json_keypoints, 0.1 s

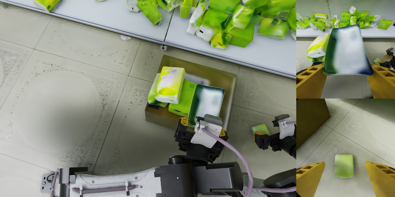R 211 -489 72, 63 20 -75, 31 -95 2, 93. L 182 -159 311, 84 -27 -47, -28 -96 4, 76. Camera 64 -10 891, 32 1 -95, 1 -100 0
{"right": {"points": [135.2, -513.1, 161.3, 193.5, -435.6, 70.7, 229.0, -543.1, 72.4]}, "left": {"points": [80.7, -127.2, 367.1, 168.4, -205.3, 312.9, 195.3, -112.9, 308.9]}}

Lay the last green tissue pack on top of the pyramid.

{"right": {"points": [133.7, -512.1, 144.8, 191.0, -432.9, 54.8, 227.2, -541.0, 54.9]}, "left": {"points": [97.4, -128.9, 354.3, 187.2, -188.9, 295.0, 203.8, -135.7, 292.5]}}
